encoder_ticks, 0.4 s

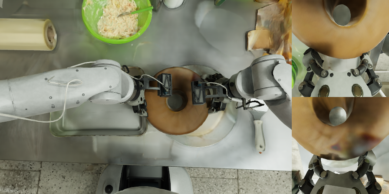R joints -12 -30 13 -102 -14 -52 62, 387 -182 110, -4 44 -90, 100 7 -1, 120. L joints -19 -59 27 -103 4 -16 -38, 373 10 107, 2 -44 -90, -100 -6 0, 120. Camera 244 14 822, 18 1 -98, 4 -100 0
1910,1710,2198,882,1890,1460,2756,120,1835,1379,2358,873,2096,1861,1620,120

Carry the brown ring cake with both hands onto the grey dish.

1985,1773,2081,920,1797,1396,2599,120,1872,1276,2336,942,2083,1899,1625,120
